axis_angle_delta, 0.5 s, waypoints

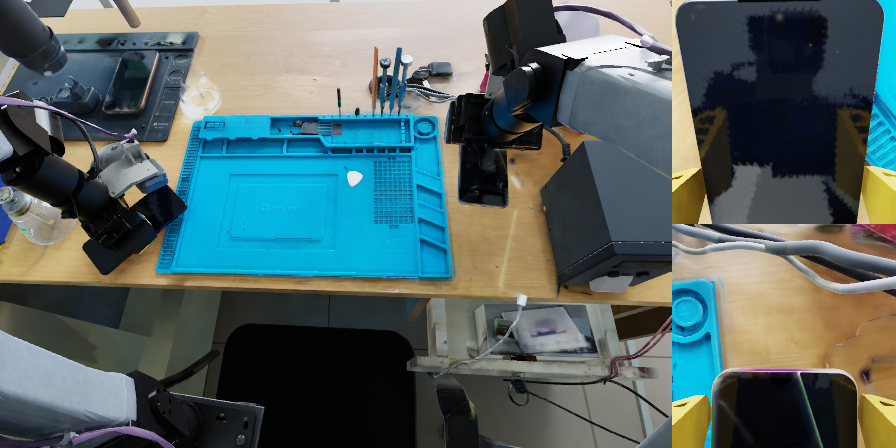R 464 -128 76, 45 0 -89, 0 -100 0, 70. L 274 407 32, 7 -11 -99, -60 -80 5, 75. Camera 79 17 552, 40 12 -91, 13 -99 -7

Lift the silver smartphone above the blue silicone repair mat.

right position: 0.0 -0.1 -0.3; rotation: -0.60 0.48 -0.64 0.6; gripper: 2.8
left position: 0.6 2.9 1.8; rotation: 0.19 -0.22 0.96 9.7; gripper: 3.4
